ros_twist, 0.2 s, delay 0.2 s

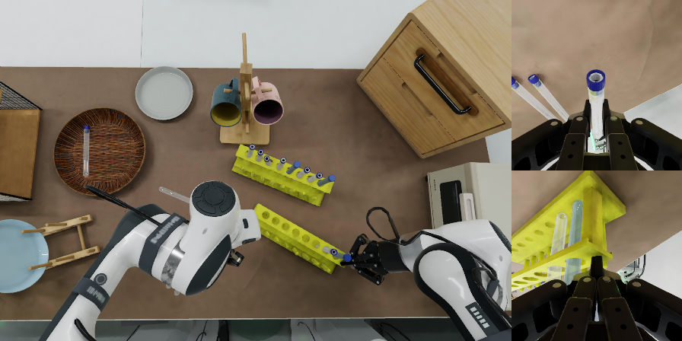R 341 -224 104, -22 62 -75, -94 -33 1, 0. L 366 114 124, -38 7 -92, -53 -83 15, 14. Camera 464 36 897, 16 -3 -99, -1 -100 2

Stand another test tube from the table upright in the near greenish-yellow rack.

right_twist: {linear: {x: 0.000, y: 0.000, z: 0.000}, angular: {x: 0.00, y: 0.00, z: 0.00}}
right_gripper: {position: 0.000}
left_twist: {linear: {x: 0.016, y: -0.132, z: 0.098}, angular: {x: -0.51, y: -0.25, z: -0.42}}
left_gripper: {position: 0.000}
